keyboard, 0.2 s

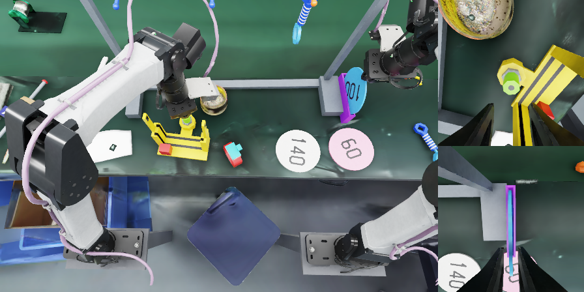R 370 553 358, 0 96 26, 100 0 0, 13. L -106 607 295, 1 100 2, 35 1 -93, 34. Camera 715, -1 95 30, 100 2 0

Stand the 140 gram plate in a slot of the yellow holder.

R> a1 r8 s3 e1 z40
